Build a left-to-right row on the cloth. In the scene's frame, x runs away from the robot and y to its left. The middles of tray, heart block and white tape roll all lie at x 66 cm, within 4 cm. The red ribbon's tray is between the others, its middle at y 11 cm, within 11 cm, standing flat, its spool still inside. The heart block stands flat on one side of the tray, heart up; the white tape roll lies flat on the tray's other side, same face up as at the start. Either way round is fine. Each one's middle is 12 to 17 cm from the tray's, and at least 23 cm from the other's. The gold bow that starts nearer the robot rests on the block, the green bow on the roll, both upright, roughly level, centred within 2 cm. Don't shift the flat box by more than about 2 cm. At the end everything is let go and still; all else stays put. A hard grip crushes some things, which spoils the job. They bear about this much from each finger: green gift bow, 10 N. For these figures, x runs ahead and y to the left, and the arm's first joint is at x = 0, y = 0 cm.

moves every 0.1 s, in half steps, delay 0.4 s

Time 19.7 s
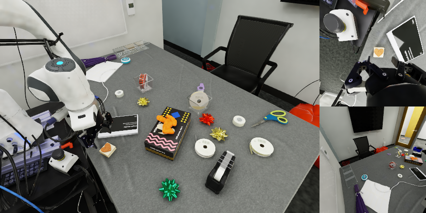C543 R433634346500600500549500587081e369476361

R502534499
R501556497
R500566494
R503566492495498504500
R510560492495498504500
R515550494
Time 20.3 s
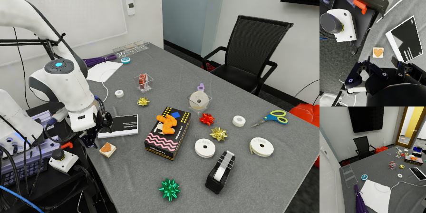C543 R433636347502600502550498587081e371477362

R518542495
R518528495
R516524496
R515522499
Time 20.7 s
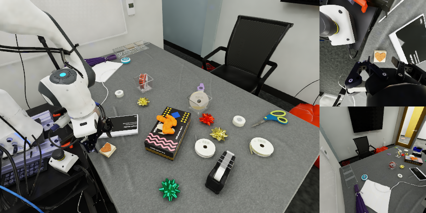C543 R431645346500600500549500587081e380482365

R515520499
R515520499
R515520499
R513520499
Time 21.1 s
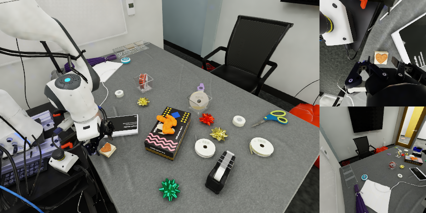C543 R431648346500600499549500587081e385484365

R513518499
R513514499
R515510499
R515508499
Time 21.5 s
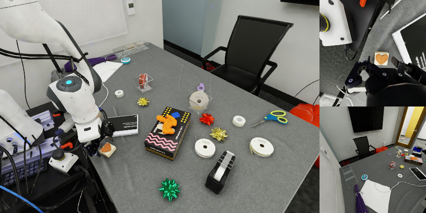C543 R431650346500600499549500587081e387486364

R513506499
R511506500
R506504500
R503504501
